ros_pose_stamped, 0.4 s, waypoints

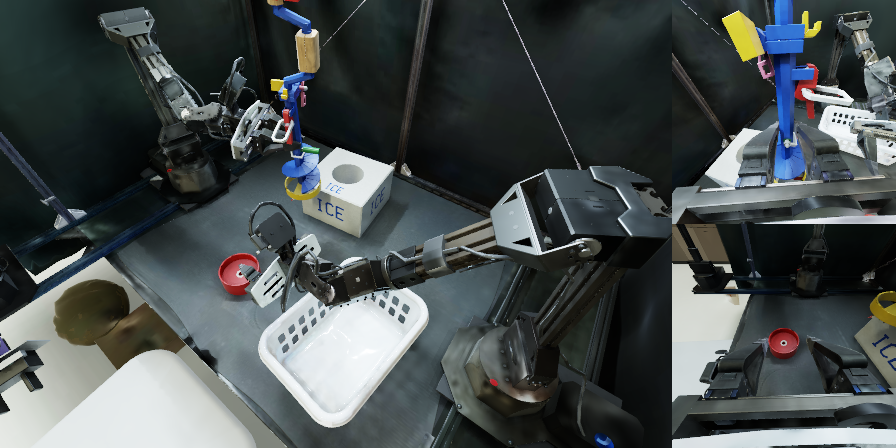R -142 5 153, 1 94 -35, 100 -1 1, 57. L 55 61 291, 44 -89 -9, -90 -44 -8, 18. Camera -345 -354 654, 54 42 -73, 62 -79 0
right_pose: {position: {x: -0.1420, y: 0.0054, z: 0.1534}, orientation: {x: -0.581, y: -0.581, z: -0.407, w: 0.398}}
right_gripper: {position: 0.0567}
left_pose: {position: {x: 0.0552, y: 0.0611, z: 0.2907}, orientation: {x: 0.610, y: -0.413, z: 0.588, w: 0.333}}
left_gripper: {position: 0.0182}

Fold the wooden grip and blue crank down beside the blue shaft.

right_pose: {position: {x: -0.1422, y: 0.0053, z: 0.1533}, orientation: {x: -0.581, y: -0.581, z: -0.407, w: 0.398}}
right_gripper: {position: 0.0579}
left_pose: {position: {x: -0.0075, y: 0.0697, z: 0.2914}, orientation: {x: 0.577, y: -0.453, z: 0.570, w: 0.371}}
left_gripper: {position: 0.0000}
